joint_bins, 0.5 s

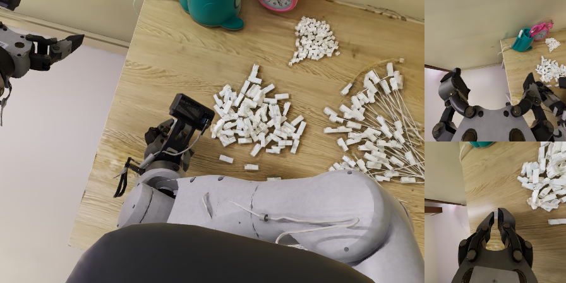R joints -12 -107 -44 -76 103 24 -66, 373 133 48, 72 15 -67, -17 -91 -38, 7. L joints 93 -69 -108 -129 58 -8 -66, 435 336 273, 80 -10 -59, -14 -99 -2, 121. Camera 188 11 1041, 17 4 -98, 25 -97 0

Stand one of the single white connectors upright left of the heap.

112 109 102 183 61 153 170 0 128 128 128 128 128 128 128 255
